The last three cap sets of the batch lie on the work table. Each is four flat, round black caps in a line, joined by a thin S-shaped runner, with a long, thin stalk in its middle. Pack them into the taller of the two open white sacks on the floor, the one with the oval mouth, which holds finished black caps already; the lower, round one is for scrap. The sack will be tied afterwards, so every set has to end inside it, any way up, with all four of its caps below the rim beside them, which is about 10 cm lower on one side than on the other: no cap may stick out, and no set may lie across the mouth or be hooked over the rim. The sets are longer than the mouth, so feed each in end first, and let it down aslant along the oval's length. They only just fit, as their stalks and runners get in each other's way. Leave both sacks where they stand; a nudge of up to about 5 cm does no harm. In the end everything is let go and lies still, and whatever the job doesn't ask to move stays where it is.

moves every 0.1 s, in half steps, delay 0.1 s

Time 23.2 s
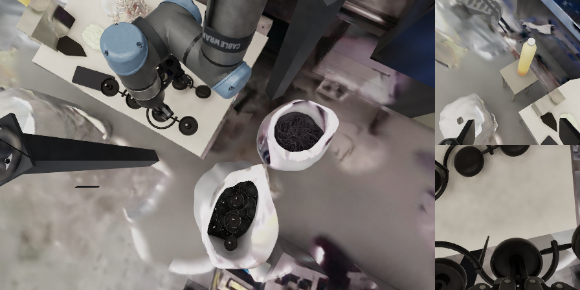C583 R440667285486598485573500432007 L281539330479588542588498548087

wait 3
R508498482498504499493
R516494464496510498493
R532488429494520495493
R545484400490530493493
R562482363487540490493
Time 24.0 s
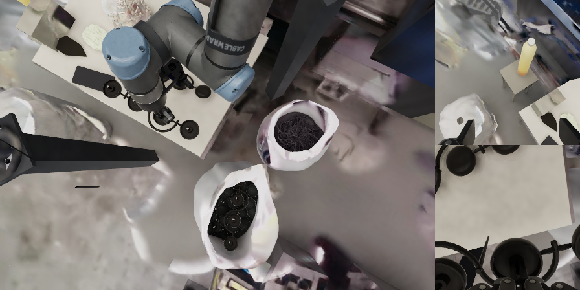C583 R443667280486598484570498428007 L281539330479588542588498548087

R576482337485548489493
R586486315482554485493
R592492305482558485493
R595500299481560485493
R596506297481560483493
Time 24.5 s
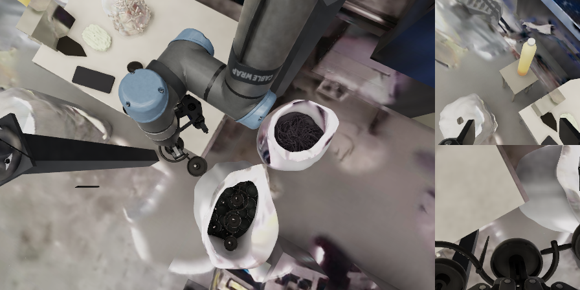C583 R454664254487597479548488413007 L281539330479588542588498548087

R595514299481560483493
R593522303483560484493
R592530305483560484493
R592536307483558484493
R591542308484558482493
